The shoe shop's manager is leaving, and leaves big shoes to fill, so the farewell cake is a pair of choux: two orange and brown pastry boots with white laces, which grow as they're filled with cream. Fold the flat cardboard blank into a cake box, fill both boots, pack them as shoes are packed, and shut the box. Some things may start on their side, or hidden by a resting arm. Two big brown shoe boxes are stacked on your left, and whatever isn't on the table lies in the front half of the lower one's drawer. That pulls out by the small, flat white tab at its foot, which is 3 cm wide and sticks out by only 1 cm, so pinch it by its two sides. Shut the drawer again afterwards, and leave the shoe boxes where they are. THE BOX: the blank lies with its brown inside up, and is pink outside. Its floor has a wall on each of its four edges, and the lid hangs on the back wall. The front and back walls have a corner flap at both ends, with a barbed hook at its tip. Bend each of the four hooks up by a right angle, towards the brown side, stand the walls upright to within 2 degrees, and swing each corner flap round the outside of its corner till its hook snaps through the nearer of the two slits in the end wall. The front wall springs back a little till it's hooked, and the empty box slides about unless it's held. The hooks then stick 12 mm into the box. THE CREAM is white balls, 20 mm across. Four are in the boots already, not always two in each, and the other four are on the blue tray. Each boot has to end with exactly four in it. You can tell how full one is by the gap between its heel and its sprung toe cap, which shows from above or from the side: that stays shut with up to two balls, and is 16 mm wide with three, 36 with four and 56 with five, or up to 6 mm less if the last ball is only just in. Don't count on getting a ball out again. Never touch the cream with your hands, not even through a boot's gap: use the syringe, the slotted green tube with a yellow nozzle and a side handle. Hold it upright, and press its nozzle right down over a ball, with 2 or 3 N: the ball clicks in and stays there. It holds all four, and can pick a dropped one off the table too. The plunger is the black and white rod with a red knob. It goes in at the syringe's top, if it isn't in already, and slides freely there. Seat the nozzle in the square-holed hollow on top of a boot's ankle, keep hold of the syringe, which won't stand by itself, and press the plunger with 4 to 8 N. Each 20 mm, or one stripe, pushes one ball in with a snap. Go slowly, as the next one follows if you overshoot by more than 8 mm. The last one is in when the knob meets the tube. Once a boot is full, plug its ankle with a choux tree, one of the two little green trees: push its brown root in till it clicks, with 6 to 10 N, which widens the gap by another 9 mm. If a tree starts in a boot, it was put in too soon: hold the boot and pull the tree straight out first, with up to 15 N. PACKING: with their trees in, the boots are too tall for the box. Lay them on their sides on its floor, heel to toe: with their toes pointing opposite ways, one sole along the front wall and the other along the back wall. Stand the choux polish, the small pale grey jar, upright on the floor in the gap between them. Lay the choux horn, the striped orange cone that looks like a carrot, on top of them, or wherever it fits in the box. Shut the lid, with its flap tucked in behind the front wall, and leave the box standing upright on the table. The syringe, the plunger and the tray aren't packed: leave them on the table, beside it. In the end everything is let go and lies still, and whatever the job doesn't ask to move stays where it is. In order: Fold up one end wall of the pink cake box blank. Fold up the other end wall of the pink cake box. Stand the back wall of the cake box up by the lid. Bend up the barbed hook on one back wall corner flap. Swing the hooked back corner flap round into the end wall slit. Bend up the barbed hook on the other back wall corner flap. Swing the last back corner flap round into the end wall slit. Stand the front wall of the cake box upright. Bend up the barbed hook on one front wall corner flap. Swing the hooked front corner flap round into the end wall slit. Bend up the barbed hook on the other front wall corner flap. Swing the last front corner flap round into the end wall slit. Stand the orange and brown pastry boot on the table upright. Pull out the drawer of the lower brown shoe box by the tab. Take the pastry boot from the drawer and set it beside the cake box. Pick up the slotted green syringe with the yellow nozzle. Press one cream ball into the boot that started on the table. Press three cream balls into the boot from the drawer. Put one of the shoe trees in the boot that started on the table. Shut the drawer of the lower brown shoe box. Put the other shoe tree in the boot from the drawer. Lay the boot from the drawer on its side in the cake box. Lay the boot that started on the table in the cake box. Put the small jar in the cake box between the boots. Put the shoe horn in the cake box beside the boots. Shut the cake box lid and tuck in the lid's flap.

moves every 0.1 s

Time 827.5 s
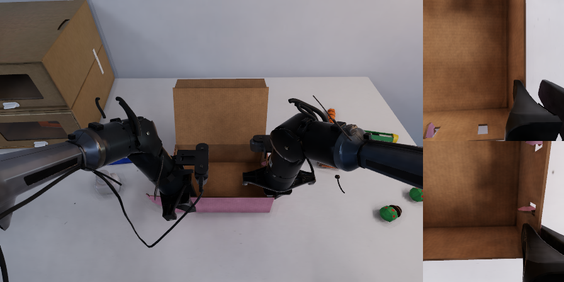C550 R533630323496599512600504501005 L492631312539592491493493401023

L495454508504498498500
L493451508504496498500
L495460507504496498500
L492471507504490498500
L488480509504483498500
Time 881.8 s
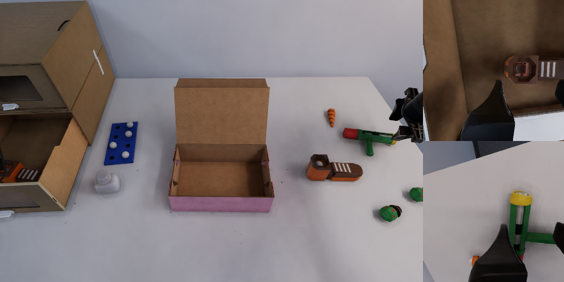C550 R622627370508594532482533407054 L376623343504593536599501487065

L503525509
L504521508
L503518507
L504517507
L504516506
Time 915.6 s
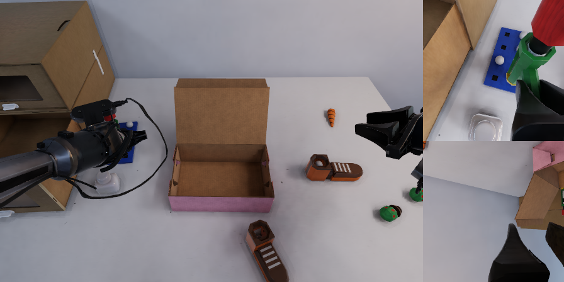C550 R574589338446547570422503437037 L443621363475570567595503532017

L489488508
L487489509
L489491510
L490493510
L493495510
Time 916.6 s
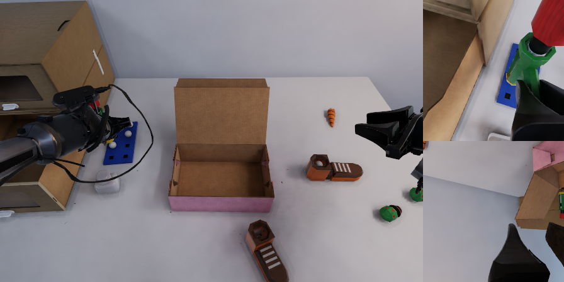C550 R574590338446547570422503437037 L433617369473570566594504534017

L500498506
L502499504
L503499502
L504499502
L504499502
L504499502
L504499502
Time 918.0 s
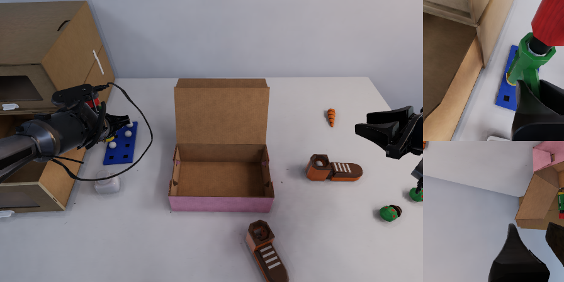C550 R574590338446547570422503437037 L433616370474570567594502534017

L500508502
L499512502501500501490
L499515501
L498517500
L498518499
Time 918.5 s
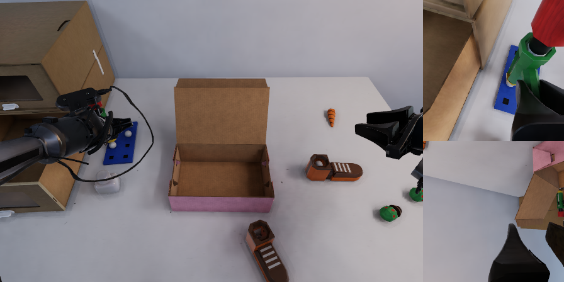C550 R574590338446547570422503437037 L433620371474569568594502533017

L498516498
L498513497
L498518494497500500490
L497525491494499501490
L496533488491498501490
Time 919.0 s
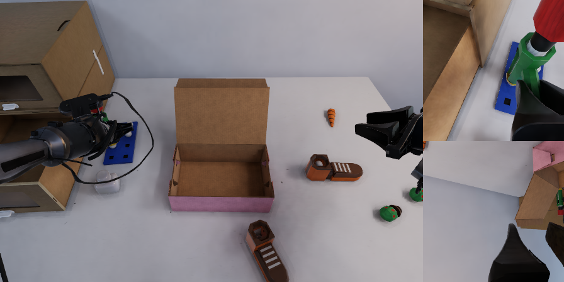C550 R574590338446547570422503437037 L433624371475569568594502533017

L497539485489498501490
L497535485490498501490
L497528486492498501490
L498513491496499501490
L499498496500500501490
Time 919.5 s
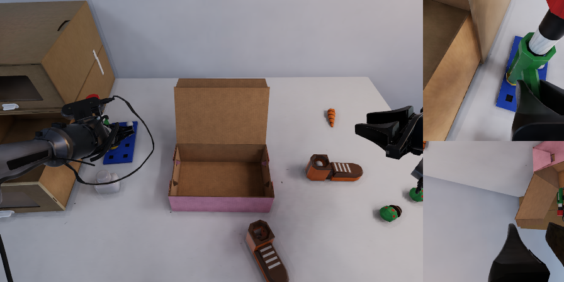C550 R574590338446547570422503437037 L433626371474570566594502534017

L499490497501500501490
L499483497
L500480499
L502480502502500500490
L502482503
L504484503
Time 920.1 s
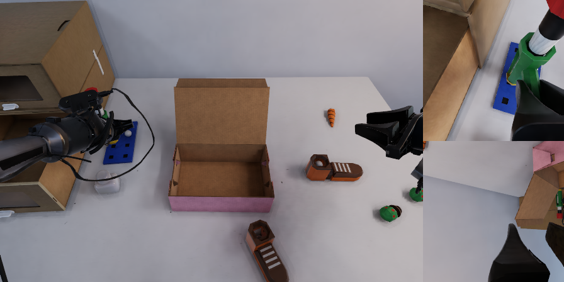C550 R574590338446547570422503437037 L433621372476570567594501533017

L506486506
L509488508
L511491510
L512496511
L508500506
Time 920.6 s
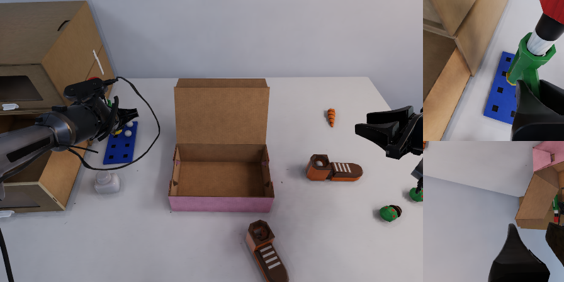C550 R574590338446547570422503437037 L437617377475568569594501533017

L507500505
L507499505
L507499506
L507499505
L506499504
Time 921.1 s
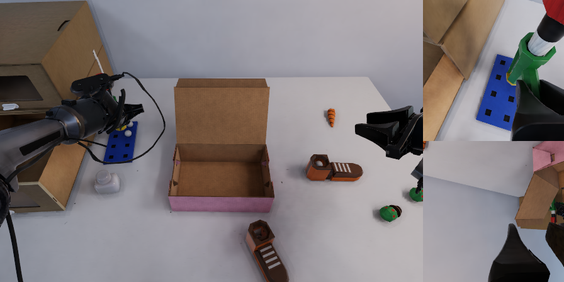C550 R574590338446547570422503437037 L439616380475569568594501533017

L506499504
L507499504
L505499502
L503500500
L501501499
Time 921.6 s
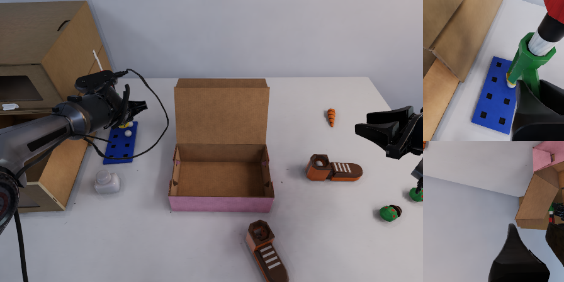C550 R574590338446547570422503437037 L441616382475569568594501534017

L501501498
L501501498
L501500498
L501500498
L501500498
L501500498
L501500498
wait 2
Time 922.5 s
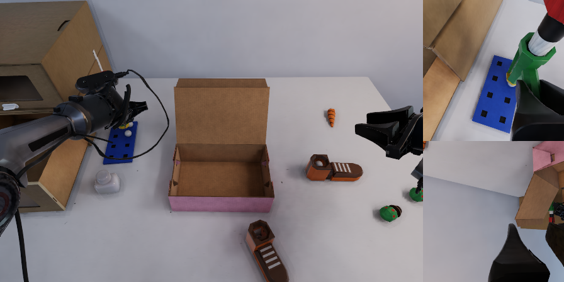C550 R574590338446547570422503437037 L441616381474569567594502534017

hold
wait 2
L501504501
L501509501
L501513501
L501516501
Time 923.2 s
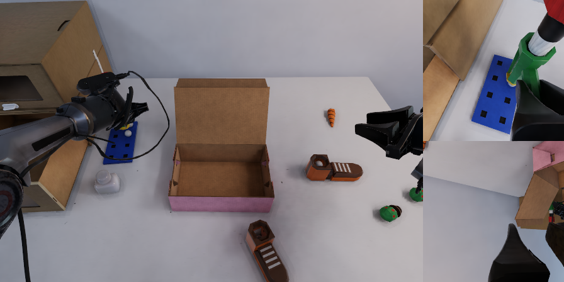C550 R574590338446547570422503437037 L441618382474569567594502534017

L502517501
L502518500
L502515500
L501514499
L501519497497501500490
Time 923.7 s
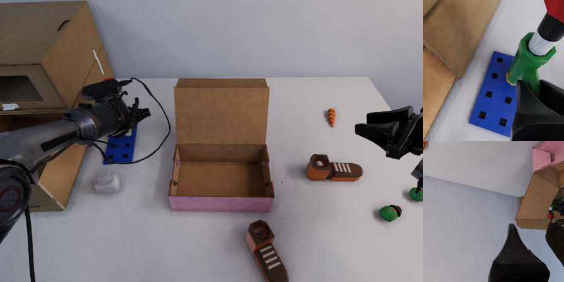C550 R574590338446547570422503437037 L441622382474569567594502534017

L500526494495501500490
L499534491492500501490
L498538488491499501490
L497535488492499501490
L497529489493499500490
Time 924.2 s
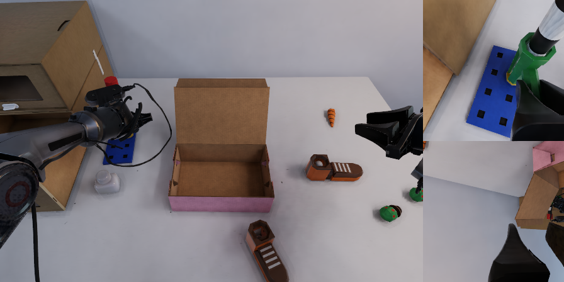C550 R574590338446547570422503437037 L442626382474571566594503534017

L498514493497500500490
L499498498500501500490
L499490498501501500490
L499480499
L499480501502501500490
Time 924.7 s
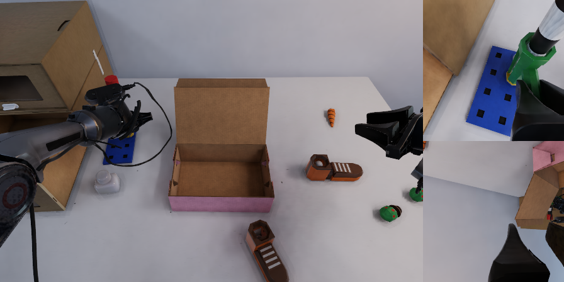C550 R574590338446547570422503437037 L442625382475571566594503533017

L498482503
L497487504
L497489504
L496489505
L496490505
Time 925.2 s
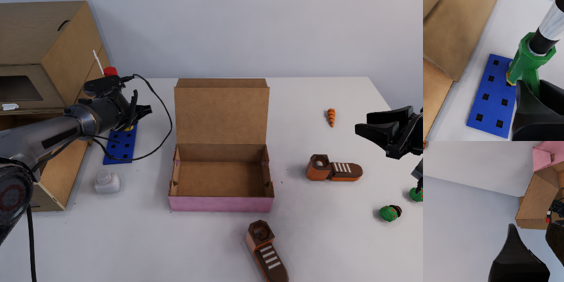C550 R574590338446547570422503437037 L443620384475570567595503532017

L495492505
L495494505
L495495508
L495497511
L494498511
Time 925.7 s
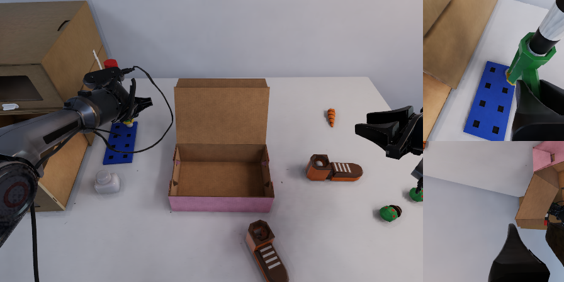C550 R574590338446547570422503437037 L443617387476569568595502532017

L494500507
L494500506
L494500507
L495499508
L495499508
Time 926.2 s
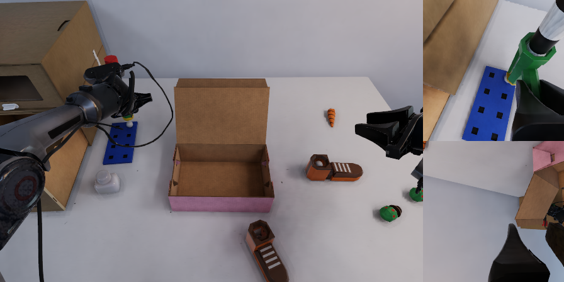C550 R574590338446547570422503437037 L443616390475569568595502532017

L495499507
L495500504
L495500502
L496501501
L496501501
